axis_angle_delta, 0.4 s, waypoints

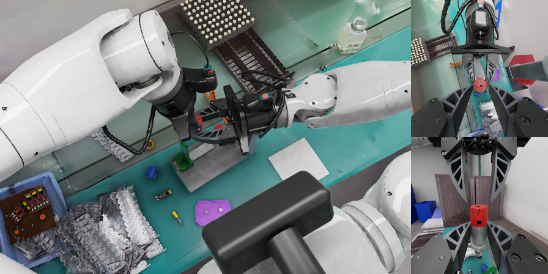R 319 -45 302, 26 96 -1, 96 -26 -1, 24. L 321 -41 362, -8 -27 -96, -97 26 1, 41. Camera 37 84 1071, 31 -17 -93, -48 -88 0

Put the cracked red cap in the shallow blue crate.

right position: 0.0 0.0 0.0; rotation: 0.31 0.18 -0.93 0.1; gripper: 0.0
left position: 0.0 -0.4 -1.7; rotation: 0.72 -0.70 0.07 0.5; gripper: 4.2
